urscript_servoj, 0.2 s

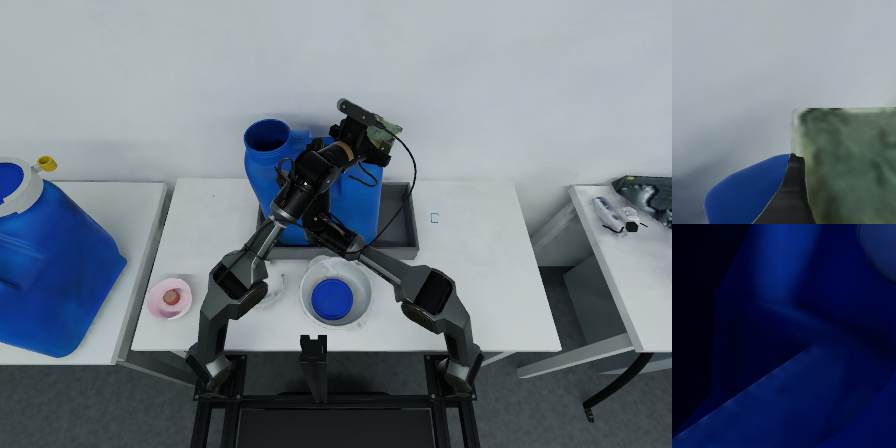R joints 56 116 -110 -92 54 -10, 452 51 372, 100 1 -1, 1 17 99, 18. L joints -44 115 -141 6 50 -6, 433 -79 432, 75 -58 -33, -61 -79 -2, 72. Camera -129 21 996, 51 -2 -86, 0 -100 2
servoj([0.9810, 2.0255, -1.9222, -1.6001, 0.9489, -0.1730]) # right
rq_move(208) # right
servoj([-0.7605, 2.0067, -2.4571, 0.1073, 0.8729, -0.0973]) # left
rq_move(72) # left

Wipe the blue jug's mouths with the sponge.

rq_move(226) # right
servoj([-0.7583, 2.0132, -2.4687, 0.0986, 0.8873, -0.0956]) # left
rq_move(99) # left
